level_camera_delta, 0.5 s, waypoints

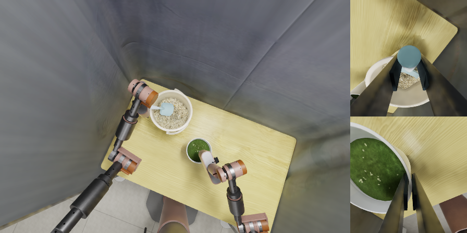R 148 974 -58, -6 99 10, 39 11 -91, 5. L -141 900 217, 1 100 -1, -7 1 100, 23. Camera 1117, 0 98 18, 100 0 0

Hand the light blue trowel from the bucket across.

R485536499501498499495 L498446500502500469477
